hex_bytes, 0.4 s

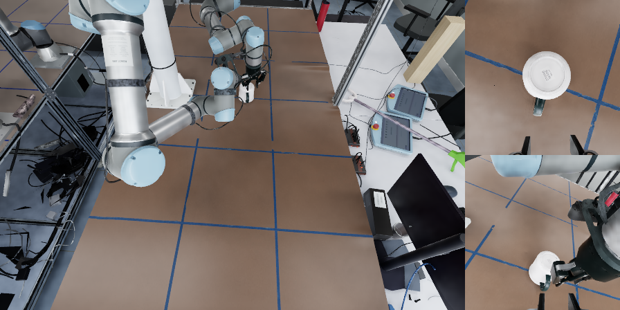R 31 730 931, 21 63 74, 93 -36 4, 31. L 115 847 1034, 4 99 14, 96 -8 28, 50. Camera 1001, 1 82 57, 100 -1 0

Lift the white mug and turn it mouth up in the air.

800800800800800800A368327B68DF8388B59796D3
